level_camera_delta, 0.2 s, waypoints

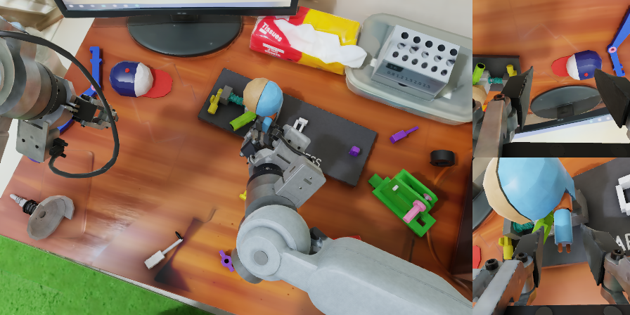R 53 769 306, 1 61 79, 79 48 -38, 32. L -213 634 279, 14 95 28, -91 1 42, 55. Camera 842, 0 95 31, 100 0 0

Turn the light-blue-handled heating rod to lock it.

R499500500500500500497 L500500500500500499501
